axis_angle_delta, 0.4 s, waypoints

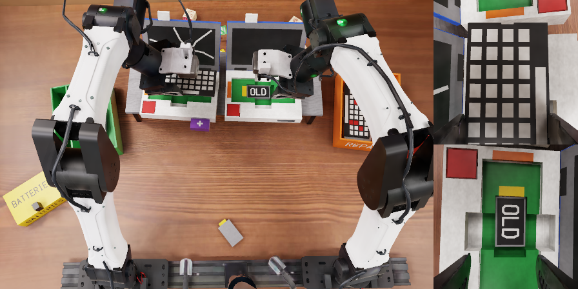R 403 -101 161, 8 43 -90, 100 -3 7, 50. L 423 118 161, 3 -53 -85, -99 11 -10, 64. Camera 24 27 902, 31 1 -95, -2 -100 -2

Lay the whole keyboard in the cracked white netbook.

right position: 1.0 2.4 -1.0; rotation: 0.97 0.18 0.17 5.3
left position: 0.1 0.0 -0.3; rotation: -0.19 0.73 0.65 1.2; gripper: 2.3
